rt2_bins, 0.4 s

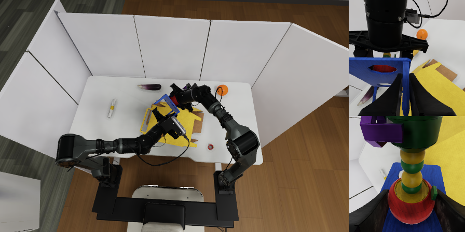R 345 -20 273, 32 50 -81, -53 -61 -59, 58. L 232 -21 320, 80 -46 -39, -60 -65 -47, 8. Camera -153 -38 1067, 46 2 -89, 5 -100 1

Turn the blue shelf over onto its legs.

0 128 129 128 129 128 128 135 127 127 128 129 127 126 168
